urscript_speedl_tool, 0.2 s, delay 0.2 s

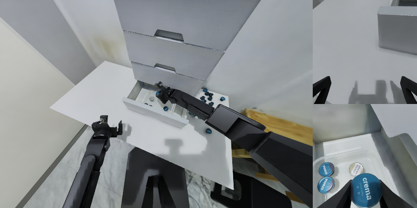R 30 507 386, -57 61 55, 61 -14 78, 35. L -252 513 178, -9 54 84, 99 15 1, 99. Base. Camera 655, 2 86 51, 100 -3 0

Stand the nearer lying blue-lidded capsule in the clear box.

speedl(in_tool([-0.122, 0.029, 0.076, -0.11, -0.06, 0.04]), a=5) # right
rq_move(176) # right
speedl(in_tool([0.000, 0.000, 0.000, 0.00, 0.00, 0.00]), a=5) # left
rq_move(2) # left
set_base([0.000, 0.000, 0.00])
